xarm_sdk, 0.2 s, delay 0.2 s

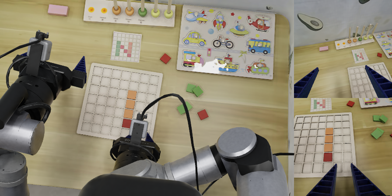R 293 6 44, 66 -2 -75, -6 -100 -3, 34. L 441 212 235, 82 -13 -56, -16 -99 0, 103. Camera 135 -28 1126, 24 2 -97, 10 -99 0
right.set_servo_cartesian([292.7, 5.9, 44.3, -177.9, -41.4, -4.8])
right.set_gripper_position(276)
left.set_servo_cartesian([441.3, 211.6, 234.8, -179.5, -56.1, -9.9])
left.set_gripper_position(850)

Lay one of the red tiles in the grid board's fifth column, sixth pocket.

right.set_servo_cartesian([285.9, 1.4, 44.1, -178.5, -41.2, -4.2])
right.set_gripper_position(270)
